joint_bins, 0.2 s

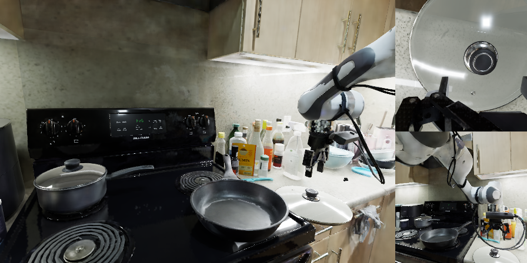R joints -12 30 -11 -97 7 126 -35, 622 -247 122, 0 1 -100, -17 98 1, 88. Camera 165 474 422, 88 -43 -20, -43 -90 3

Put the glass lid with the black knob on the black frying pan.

128 129 128 124 129 134 128 255
